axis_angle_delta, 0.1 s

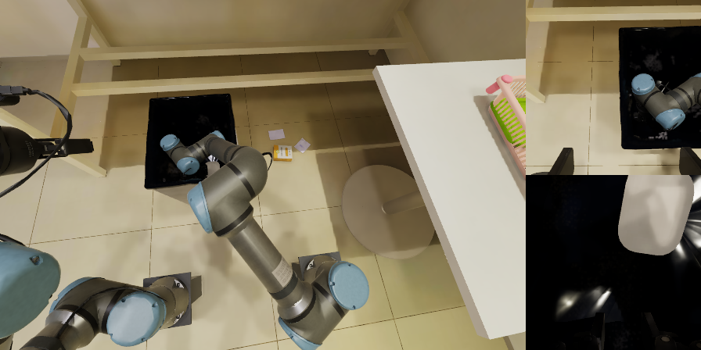R 519 194 -580, -20 -24 -95, 19 -96 20, 34. L 373 345 80, 49 0 -87, 0 -100 -1, 88. Camera 112 -12 512, 34 -10 -93, -13 -99 6

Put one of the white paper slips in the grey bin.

right position: 0.7 -0.4 2.5; rotation: -0.66 -0.75 0.01 0.5
